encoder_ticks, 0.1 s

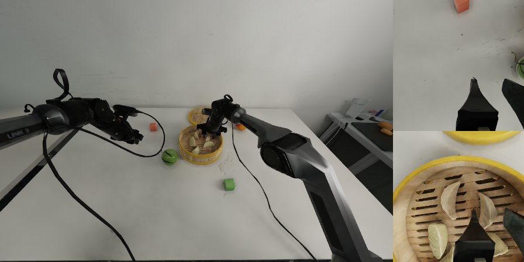R joints 27 142 -129 0 64 28, 502 -42 52, 25 13 -96, 0 -99 -14, 40. L joints -2 91 -66 -2 44 13, 385 280 145, 41 -2 -91, -24 -97 -8, 38. Camera 19 32 529, 74 -2 -68, -1 -100 2
2360,3661,583,2044,2777,2369,40,2025,3085,1293,2029,2550,2197,38

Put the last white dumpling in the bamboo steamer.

2358,3642,592,2044,2788,2368,40,2025,3085,1293,2029,2550,2197,40
